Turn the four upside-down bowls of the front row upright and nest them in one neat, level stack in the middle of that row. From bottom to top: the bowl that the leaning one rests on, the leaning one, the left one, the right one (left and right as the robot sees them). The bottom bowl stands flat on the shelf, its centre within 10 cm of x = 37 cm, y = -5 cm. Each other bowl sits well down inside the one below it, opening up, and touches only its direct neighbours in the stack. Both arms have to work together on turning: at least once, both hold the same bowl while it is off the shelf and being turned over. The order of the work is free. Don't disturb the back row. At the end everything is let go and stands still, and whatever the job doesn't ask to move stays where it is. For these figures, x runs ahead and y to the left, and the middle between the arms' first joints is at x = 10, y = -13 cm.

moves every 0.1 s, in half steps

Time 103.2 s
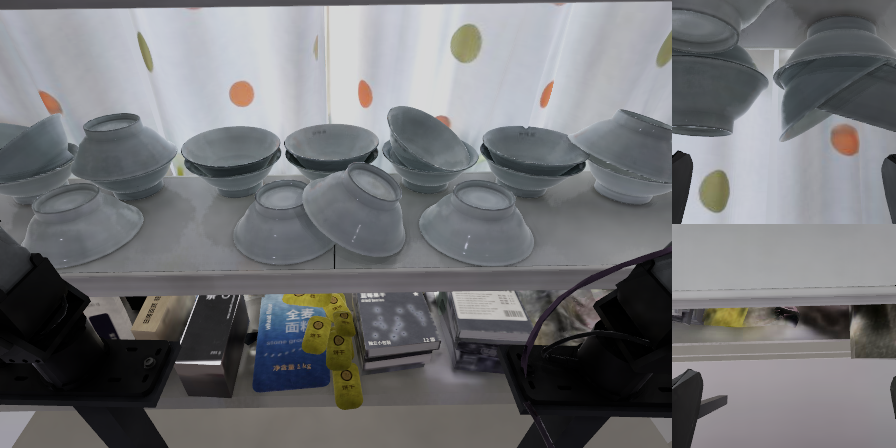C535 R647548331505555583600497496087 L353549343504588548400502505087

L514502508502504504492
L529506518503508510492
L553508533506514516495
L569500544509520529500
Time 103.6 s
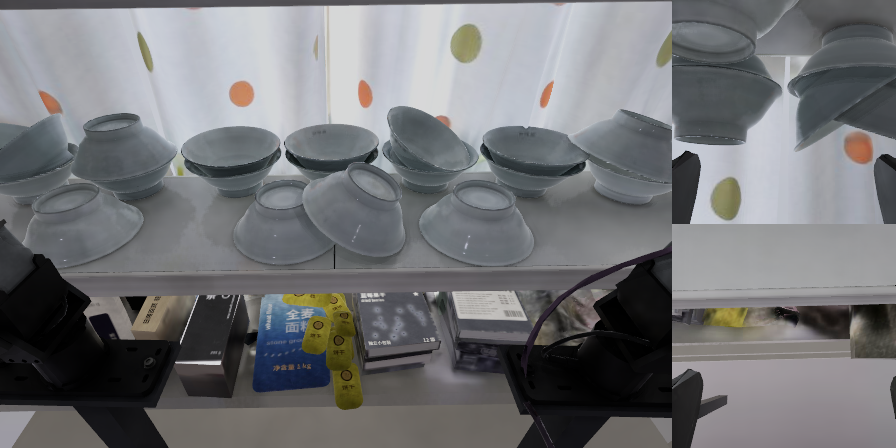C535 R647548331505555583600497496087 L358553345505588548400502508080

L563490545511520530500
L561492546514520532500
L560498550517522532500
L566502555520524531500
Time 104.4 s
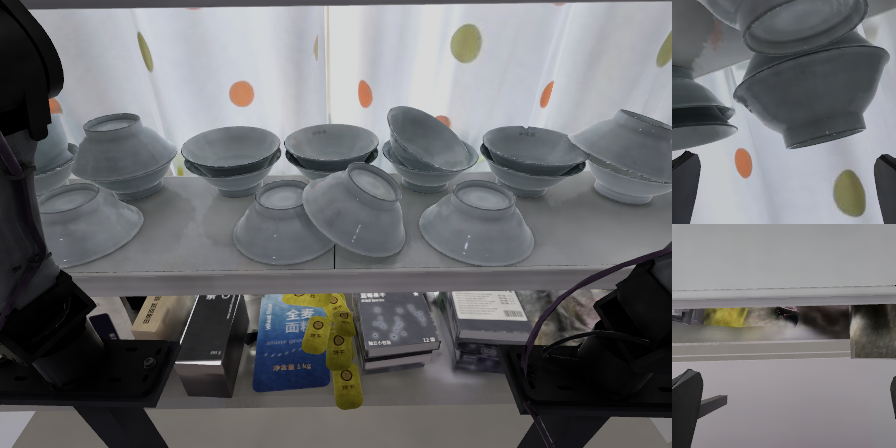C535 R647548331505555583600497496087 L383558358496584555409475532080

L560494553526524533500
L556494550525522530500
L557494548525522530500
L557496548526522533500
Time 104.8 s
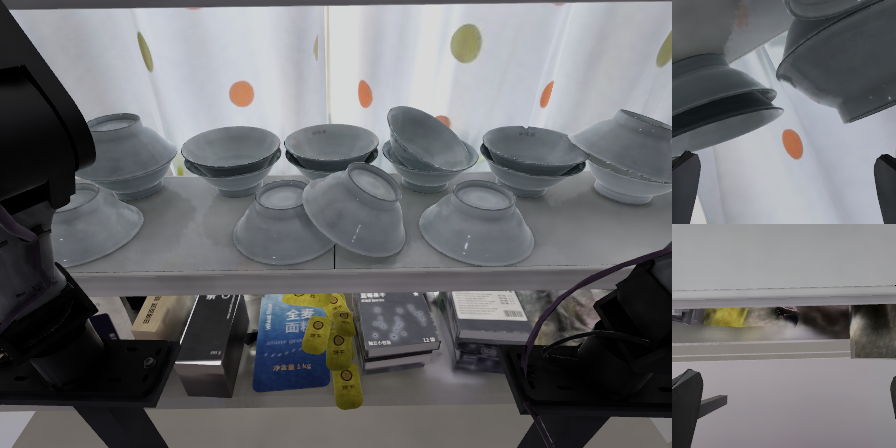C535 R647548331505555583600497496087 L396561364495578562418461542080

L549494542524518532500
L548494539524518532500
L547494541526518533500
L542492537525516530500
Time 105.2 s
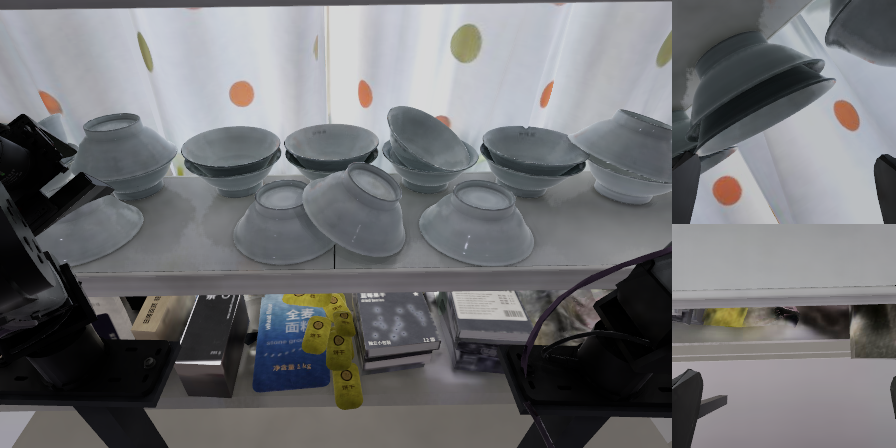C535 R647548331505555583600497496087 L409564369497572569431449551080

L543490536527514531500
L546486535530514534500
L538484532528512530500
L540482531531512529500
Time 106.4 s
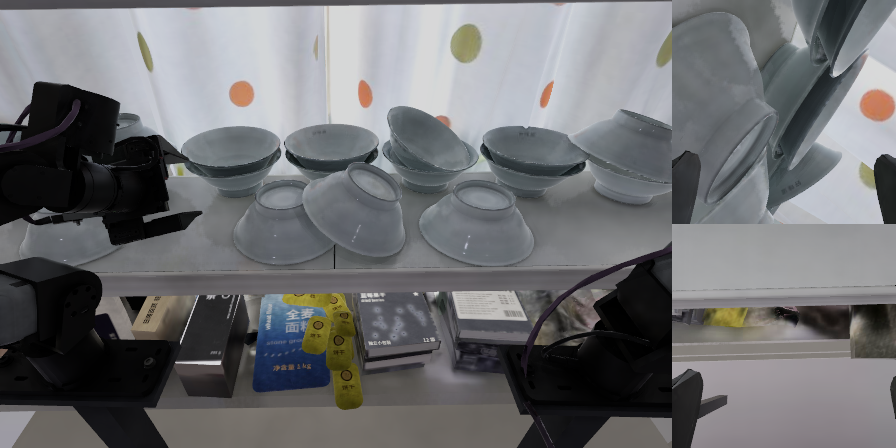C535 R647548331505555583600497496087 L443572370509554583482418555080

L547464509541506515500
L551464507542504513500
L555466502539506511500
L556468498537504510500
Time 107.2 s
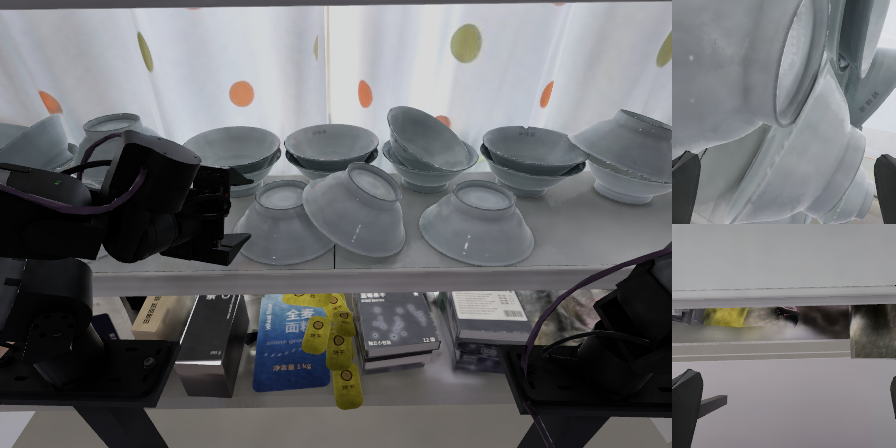C535 R647548331505555583600497496087 L465576363519539590512408537080

L547464492532496493500
L568478477531502498500
L544474490526496491500
L543470491525494486500
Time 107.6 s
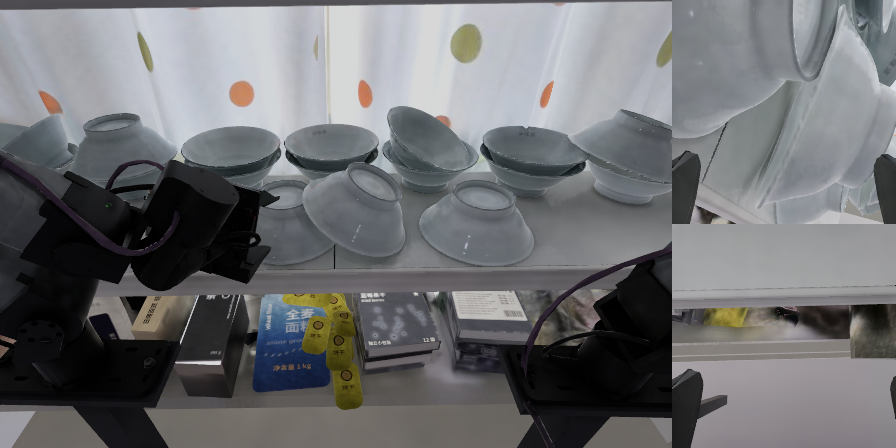C535 R647548331505555583600497496087 L474579358522533592523407528080

L545466488526494481500
L556474481525498486500
L536472491519494484500
L534460497518492478500
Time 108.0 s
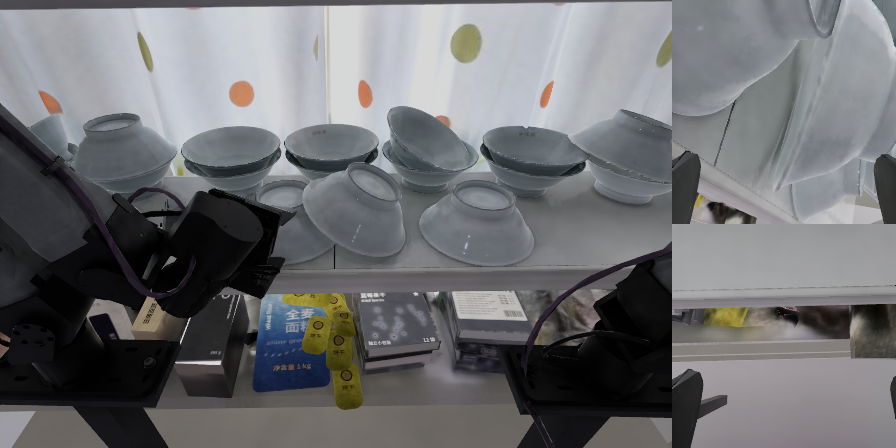C535 R647548331505555583600497496087 L480582355524527593527406521080

L537456497517492476500
L539470493516494482500
L536468494514494480500
L532464496512494479500
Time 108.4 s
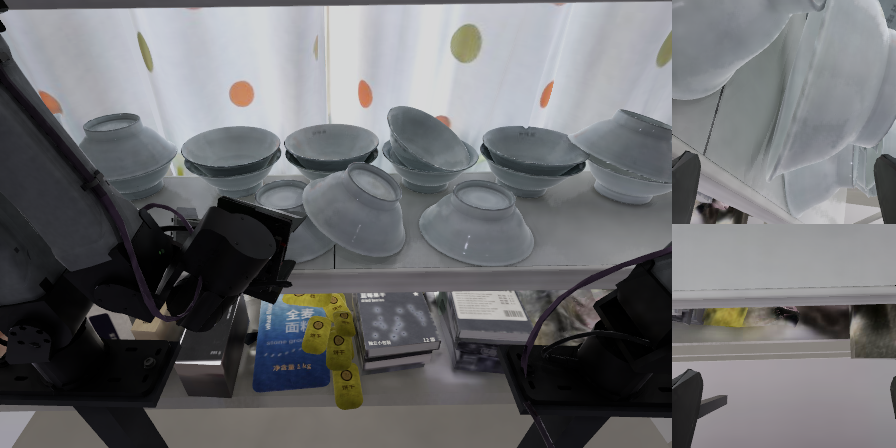C535 R647548331505555583600497496087 L484583353525523594526405516080

L527462497511494481500
L524466497510494485500
L524472497509494487500
L524476497511494488500
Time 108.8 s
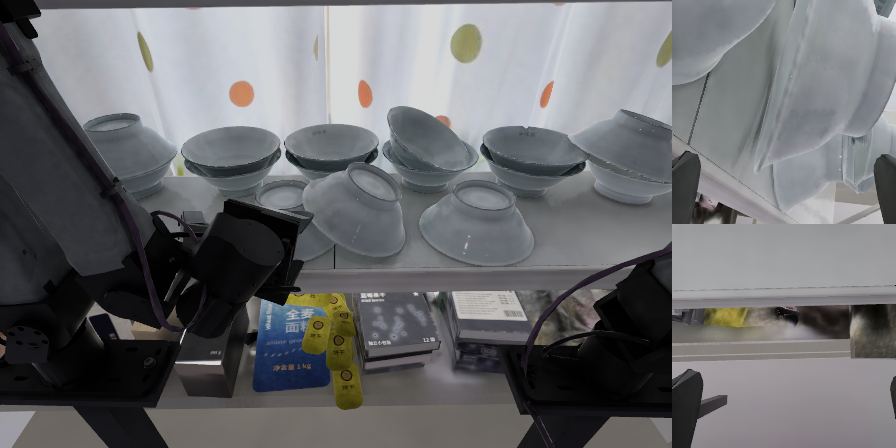C535 R647548331505555583600497496087 L487583352525520595523404514080

L522480496510494490500
L516476499508494489500
L514470500507494487500
L509470501507494487500
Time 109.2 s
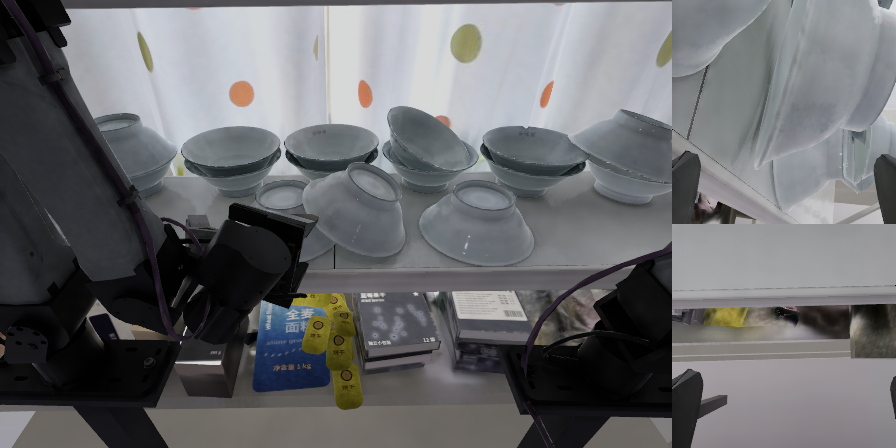C535 R647548331505555583600497496087 L488583352525518595523403513080

L509474501505496489500
L509474501505496489500
L506476502506496492500
L506480502505496493500
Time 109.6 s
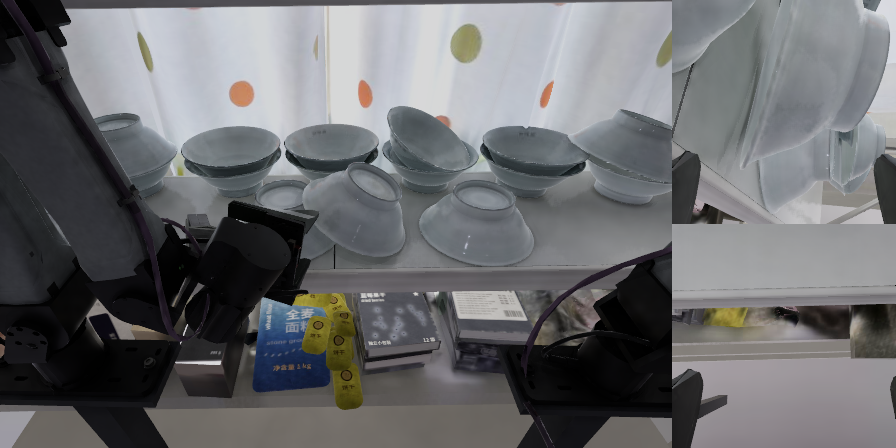C535 R647548331505555583600497496087 L489581352525516596519403512080

L504486501
L503494500
hold
hold
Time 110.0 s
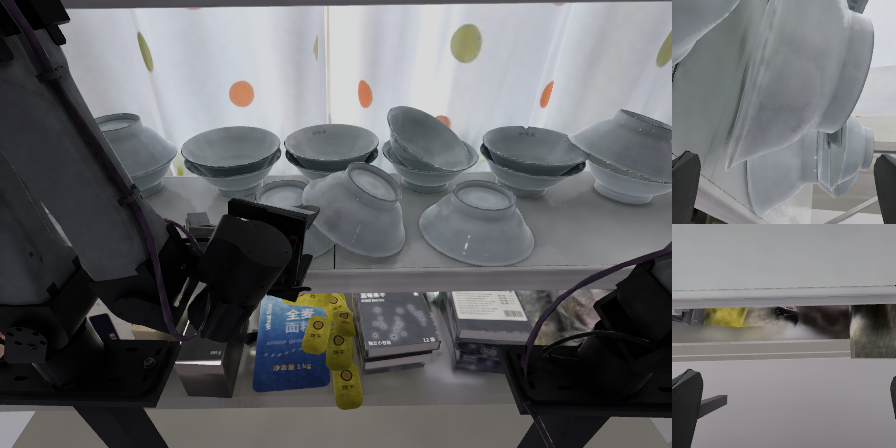C535 R647548331505555583600497496087 L489580352524514596517402510080

hold
hold
L502504504
L503504510
L507504515
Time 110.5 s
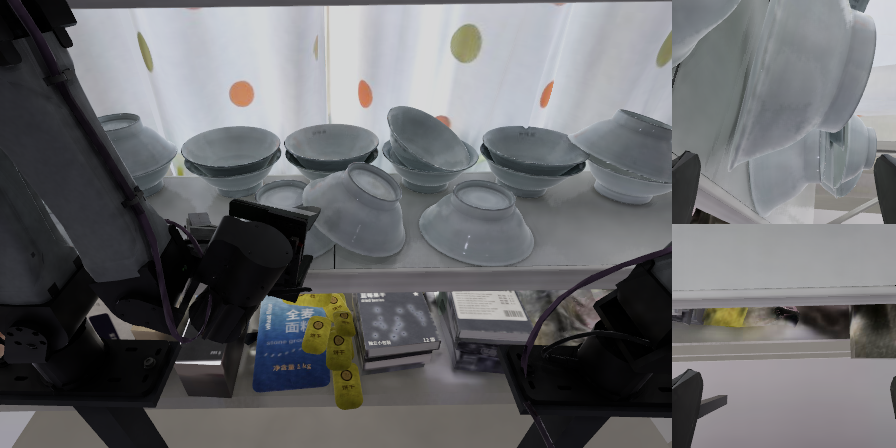C535 R647548331505555583600497496087 L489580352524514596518402510080

L512504518
L513506524500504497500
L519504526498506496500
L521502530497508493500
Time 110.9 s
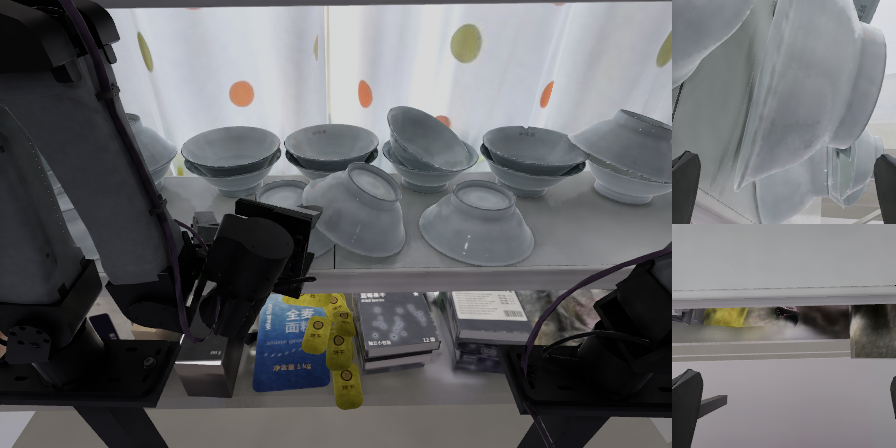C535 R647548331505555583600497496087 L490582356522514597520402509080

L524498532497508493500
L526498536497508493500
L529498538497510493500
L528496540499510494500
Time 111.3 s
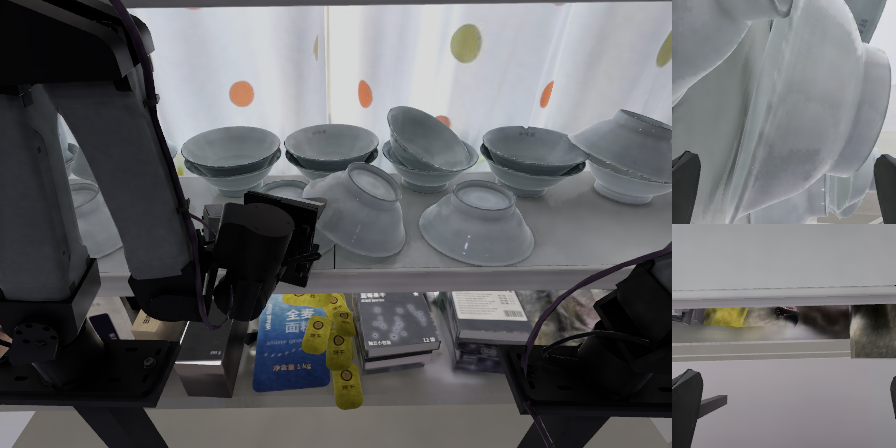C535 R647548331505555583600497496087 L492582362521514597518402510080

L528498540498510496500
L528498537498510496500
L527498534498512496500
L522500521498512496500
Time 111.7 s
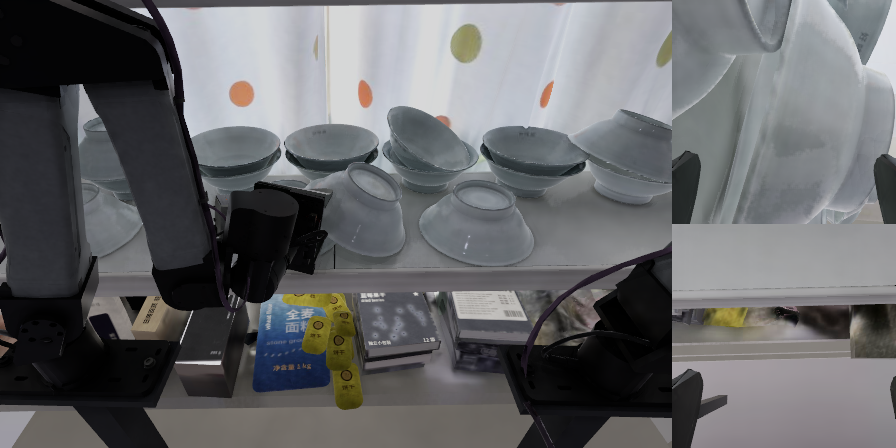C535 R647548331505555583600497496087 L494583368521514597518402510080

L516500509500512497500
L517492500500510497500
L517484500500508497500
L522474501499510494500
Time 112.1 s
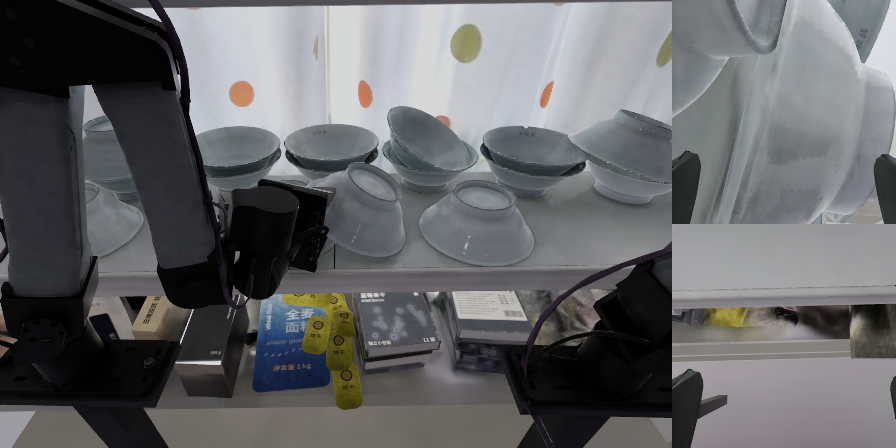C535 R647548331505555583600497496087 L495582369522513597518402510080

L523466502499512494500
L525462506500516493500
L526466511501520491500
L527478514501522491470
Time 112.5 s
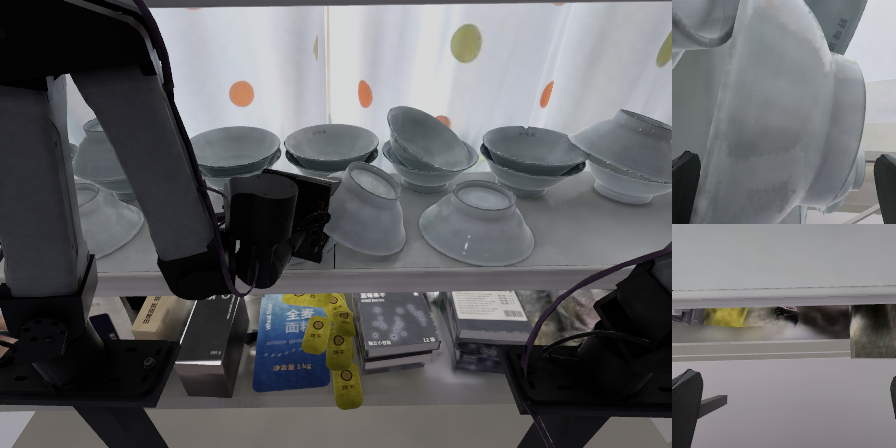C535 R647548331505555583600497496087 L497578370526512596516402508075

L528478513503522490470
L533468512505524486460
L536464511506524485460
L533446509507528480460
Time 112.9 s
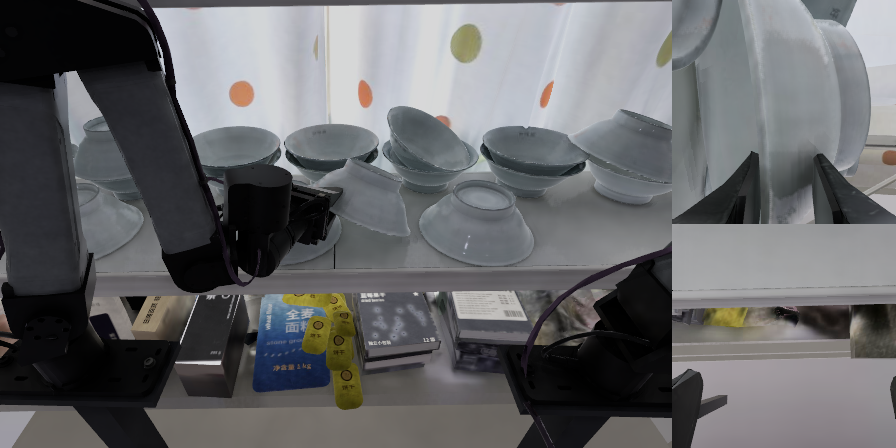C535 R647548331505555583600497496087 L500575373532509594511401506019

L529432501508532479478
L521446491507536487487
L522458483505540496493
L513476472501534506500
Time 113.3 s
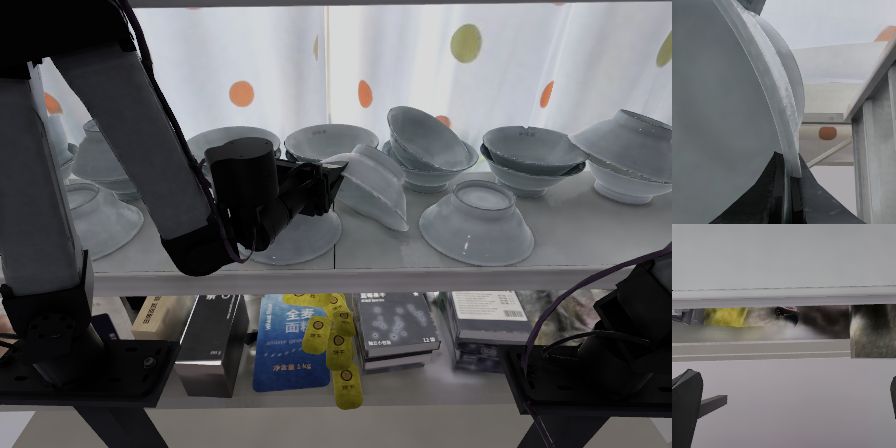C535 R647548331505555583600497496087 L502564375541500591500400500003

L505466462499528504500
L498454454499522502500
L493444458502516497499
L499450467503514492499
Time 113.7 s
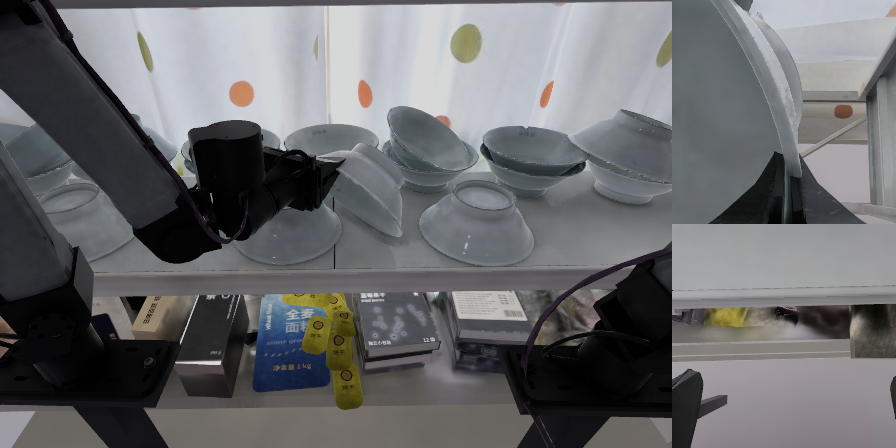C535 R647548331505555583600497496087 L501560371546504589505400501003

L502462477501512491499
L502474484501510491499
L502470487502510487499
L502460487504510483499
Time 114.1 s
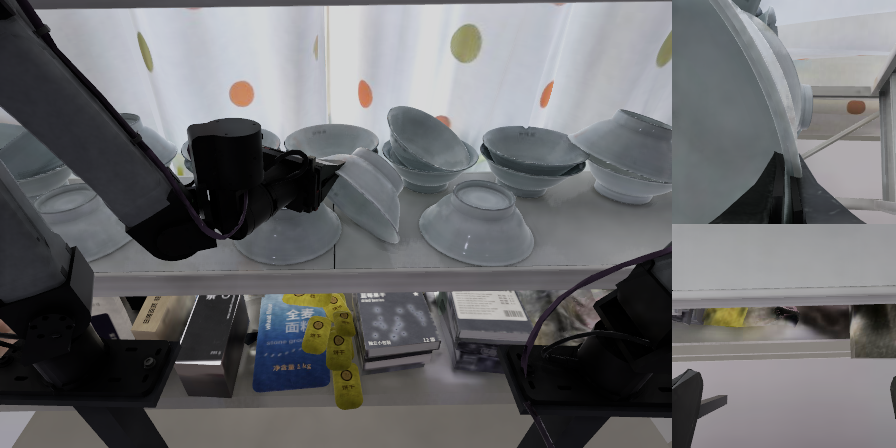C535 R647548331505555583600497496087 L501561370547507588509400503003

L504458488506510482499
L504460488504508483499
L503468492503506485499
L502474497504504488499
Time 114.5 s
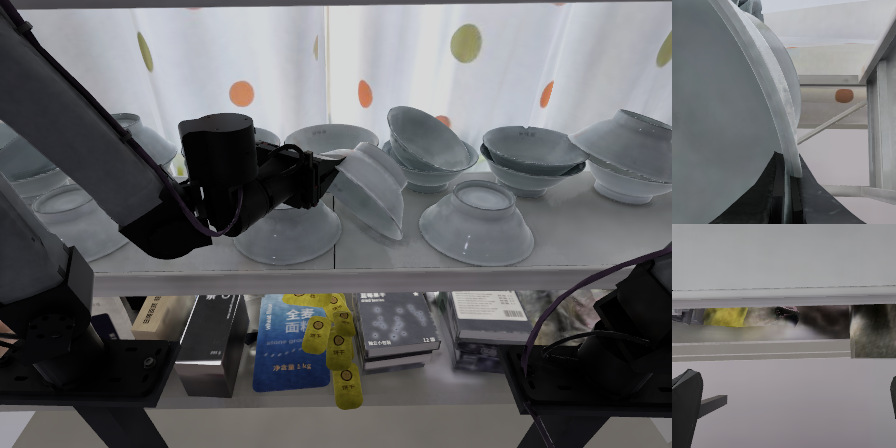C535 R647548331505555583600497496087 L501558369550504586506400501003

L501480498503502490499
L500486500501500491499
L499490502500498493499
L499494502
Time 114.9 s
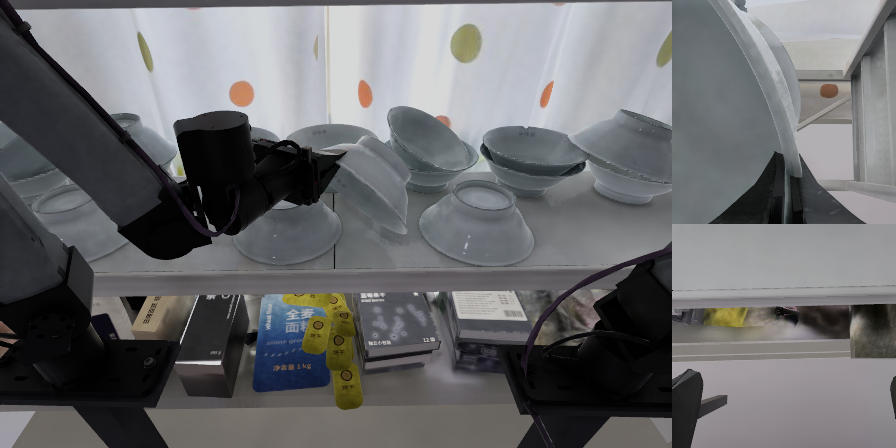C535 R647548331505555583600497496087 L501556368551501586502400500003

hold
hold
hold
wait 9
R485508504496502499500 L497496490497502500499
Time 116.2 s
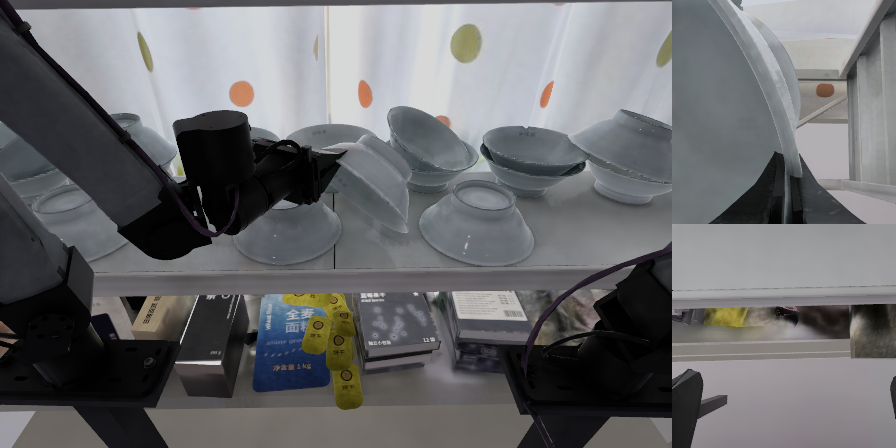C535 R647548331505555583600497496087 L501556368551501586501400501003

R470516508490502500500 L498488479496506499499
R446528513484502498500 L494480464492510501499
R434528520480504493500 L491482454488512503499
R438528517479504492500 L491496454484512508499
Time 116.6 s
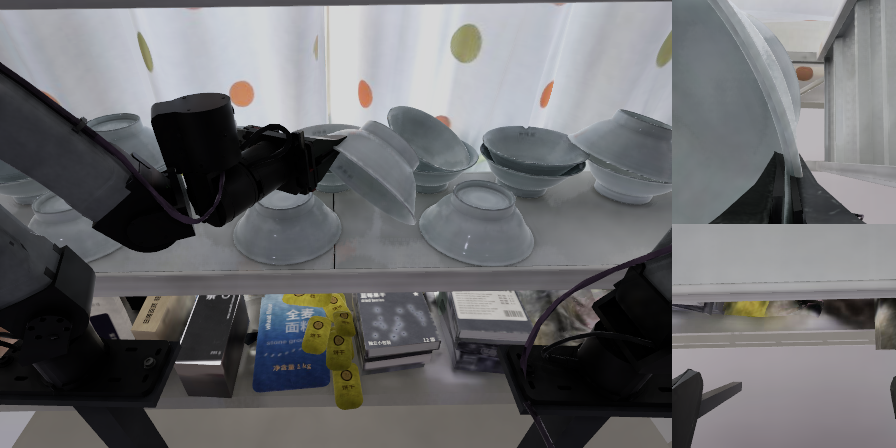C535 R637553334503560580600499497087 L501548362556498583494400501003

R444530516480506490500 L491516457483512517499
R448534517481506492500 L489532460481510523499
R443540518483506493500 L489532460481508526499
R463526513486506492500 L491526471484506523499
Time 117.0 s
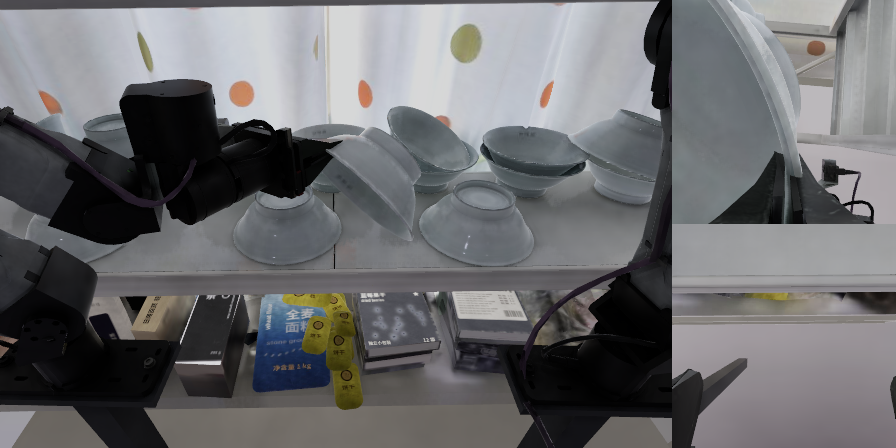C535 R624559338502567575600498499087 L499547355561506579499400508003

R463522513489506492500 L490522476485502524499
R461524516489504492500 L488514479487500525499
R445532522489502492500 L485504472487502525499
R462522515491504491500 L485500480490500520499
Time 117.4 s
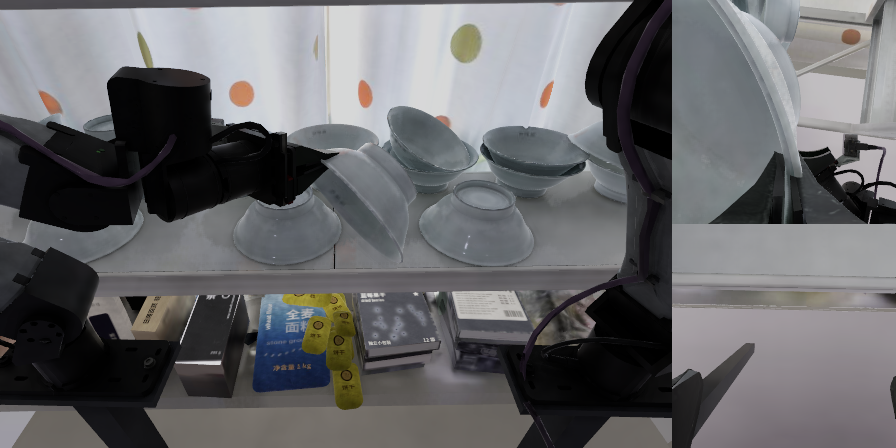C535 R613563341500571571600498502087 L498548350563515576508401513003

R466520517494504491500 L480506483491498523499
R463522520496504492500 L474516484491496530499
R447526526496500492500 L467516481491496533499
R466516520497504493500 L471510489493496527499
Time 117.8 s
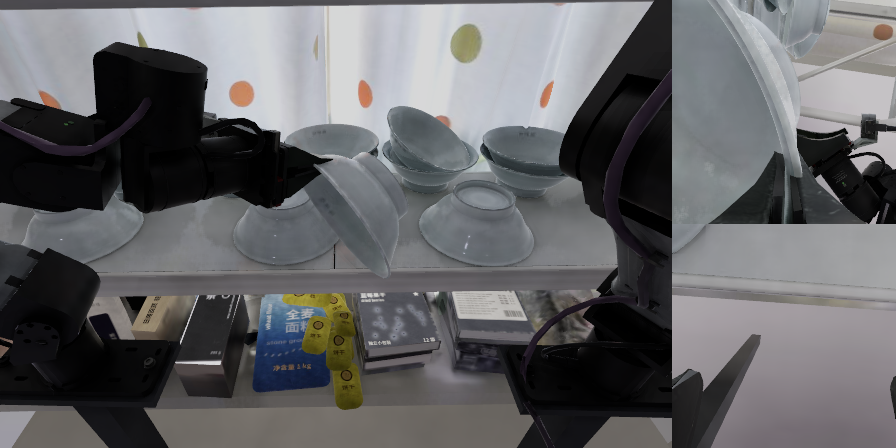C535 R602568344497573568600497507087 L496548346562524574517403517003

R469512520500506493500 L463512493493494530499
R465512524502504494500 L455518495493492537499
R446518530503500495500 L448518490494492543499
R443514531506500495500 L437520495495490545499
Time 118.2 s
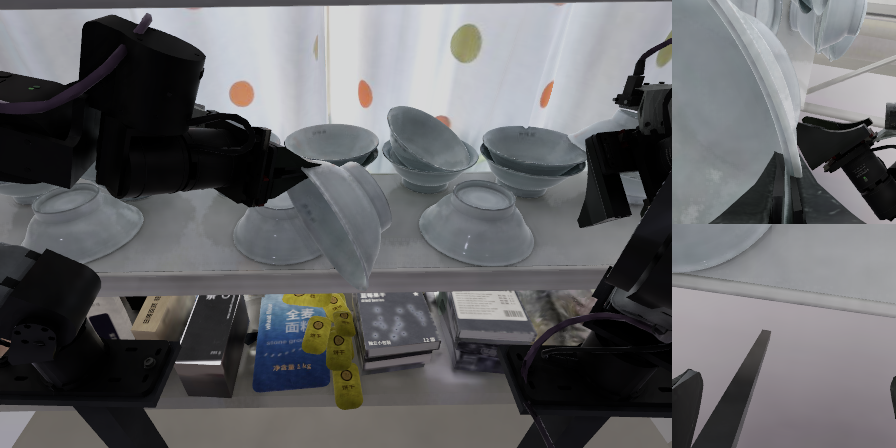C535 R591572347491574566599498515087 L492549343559534574529406520003

R447508533509504494500 L428528500496488551499
R461502534511508495500 L428532505498486550499
R463498538512510497500 L420534509499486553499
R459496540516512499500 L410534512501484557499
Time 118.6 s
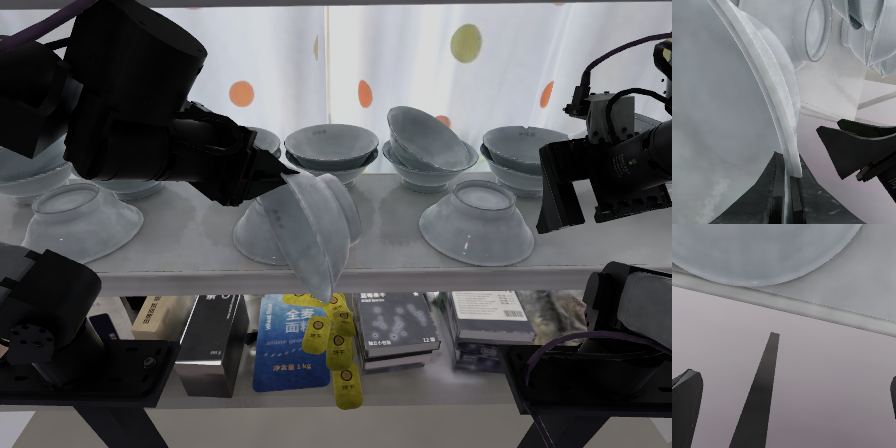C535 R578575349485574565597499523087 L485551342550545574544413523003

R468490541518512498500 L418530515502484553499
R464486543520514500500 L411532518502482556499
R460482550524514500500 L404534520503482558499
R460478550524512500500 L407530520503484554499
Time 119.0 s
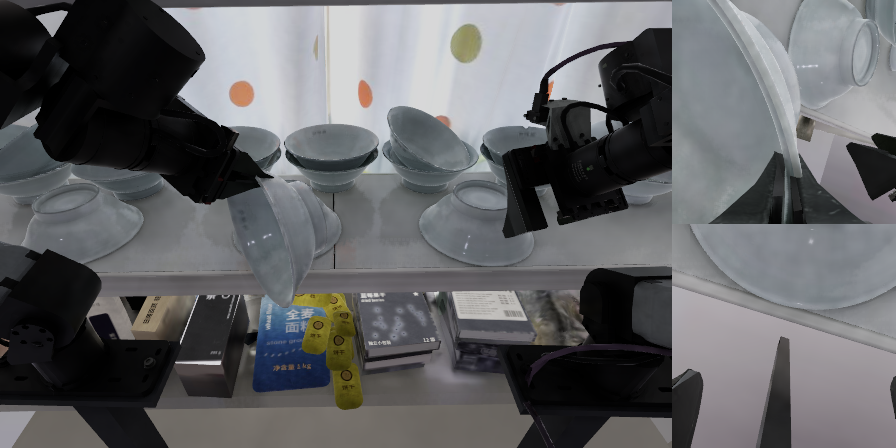C535 R567577350480574564595500530087 L477552343539553575556421527003

R456474552527516504500 L403530522504482557499
R452470557528518505500 L398530526504480560499
R442474557527516507500 L396526529505480558499
R437474558527518507500 L391524528505480558499
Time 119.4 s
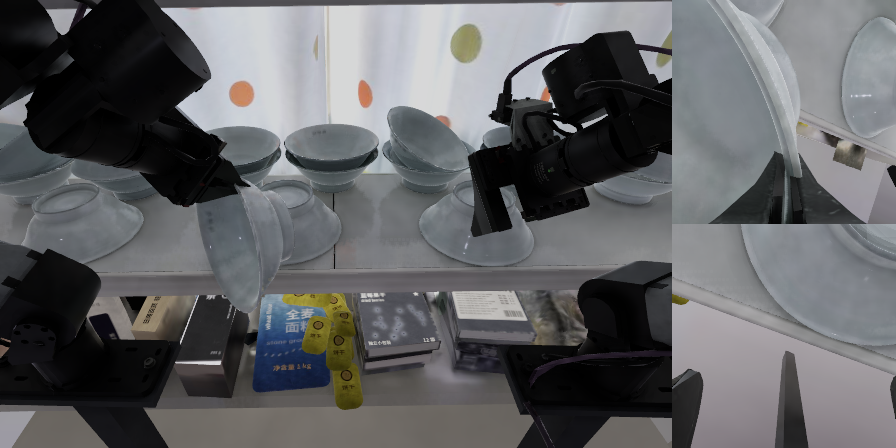C535 R557577352477572566594499534087 L469555345525559576566432531003

R433470563530520509500 L390522527505482558499
R426466565531520512500 L388518526504482560499
R446462562530522514500 L402512521506486553499
R441458561530522514500 L398512518504486557499
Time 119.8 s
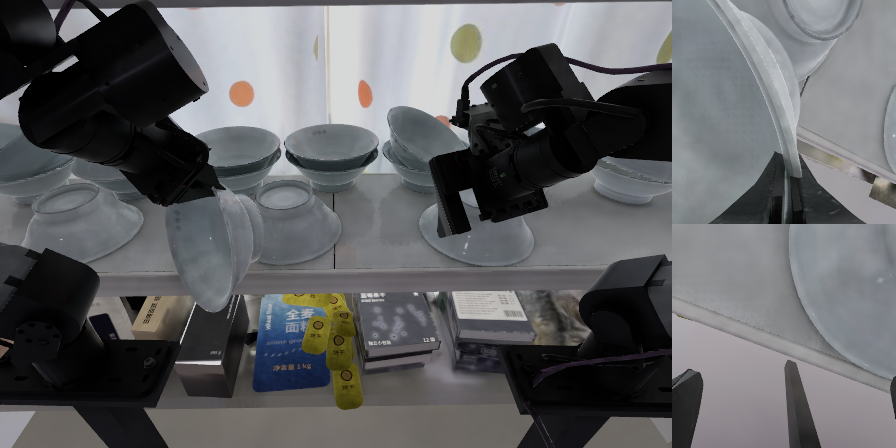C535 R547579355478571567594497534087 L461557347513562577571440537003

R430450563531522515500 L393514519503488561499
R411446566532518518500 L383514522502484566499
R426438565532518520500 L395512516501490560499
R423434570531520522500 L393512512500490562499
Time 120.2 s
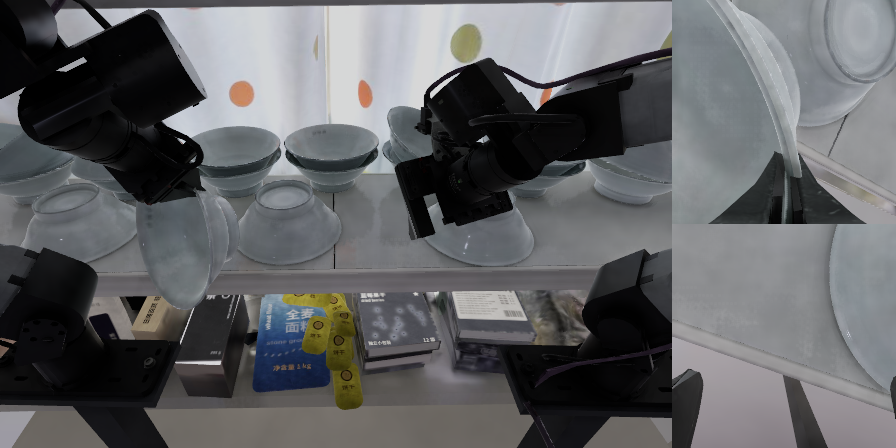C535 R537582358481570569594494532087 L453559350500563577575449542003

R417432568531520522500 L386512512499490563499
R397434572529518521500 L375512514498488568499
R417440561528518520500 L384512508498492565499
R420442561526520519500 L380518503493492569499
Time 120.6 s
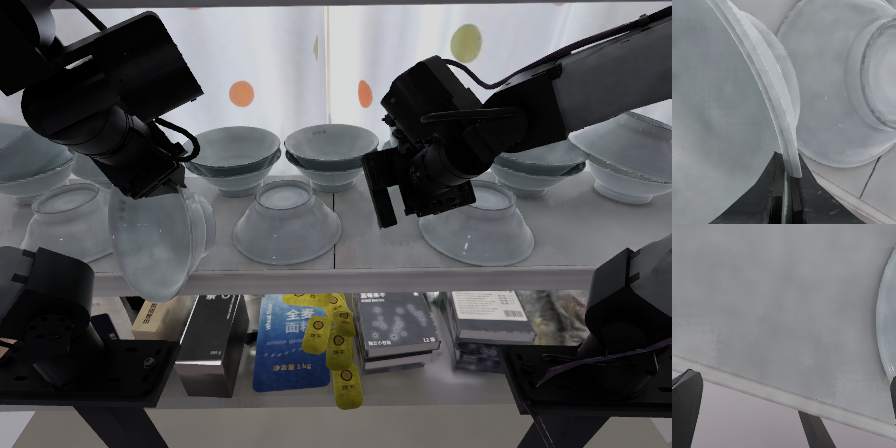C535 R526580363482568571595494530087 L446560353488562577577457547003

R416444563524520517500 L375520499490492569499
R401450567523520516500 L362522500489488573499
R420452556523518516500 L381518494490494566499
R423454556522518518500 L384516491487496567499
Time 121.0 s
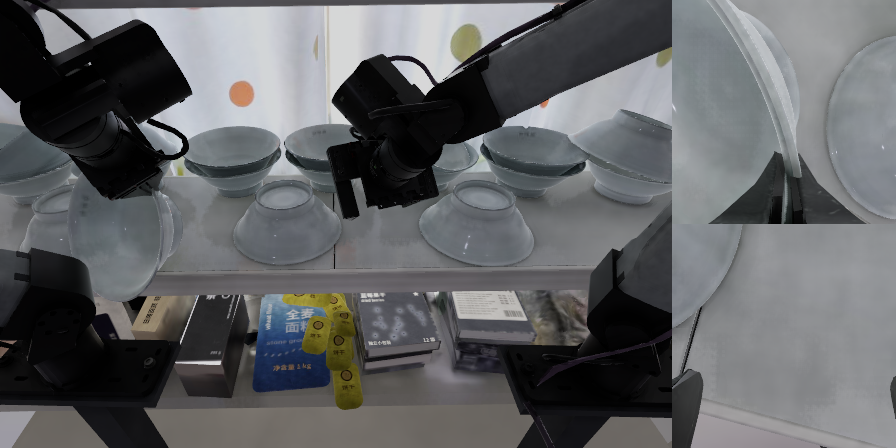C535 R514580368485566573596493526087 L435562355473561575580470553003

R421456559520518517500 L384514491483494564499
R405460565520518514500 L375514492482490566499
R422462555518516513500 L397512490484494560499
R426466553516514512500 L406512487481498558499
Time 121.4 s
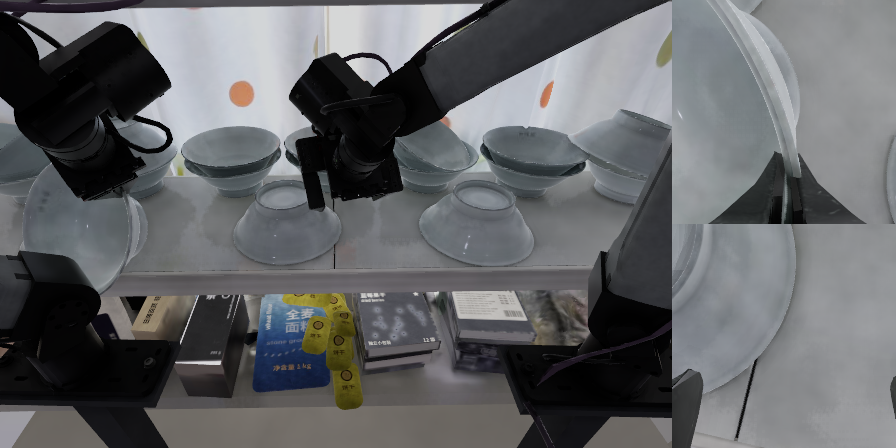C535 R503579373486565575597495523087 L424563357461558572579482558003

R427468554513516509500 L409510486480498555499
R414474559511516508500 L399510487480494555499
R436480545511514505500 L416510484480498549499
R441486541508512503500 L417510482477500550499
